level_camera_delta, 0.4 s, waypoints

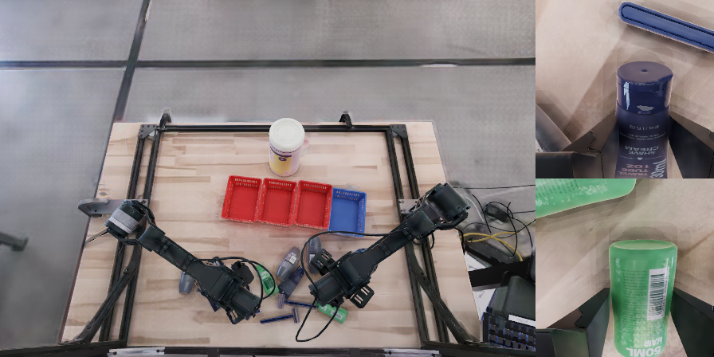R 197 1030 126, 0 100 1, -73 -1 68, 38. L -132 1033 90, -1 100 0, 55 0 -84, 29. Camera 1050, -1 91 41, 100 1 0

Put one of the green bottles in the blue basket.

R500489500500499501484 L500489500500500500489
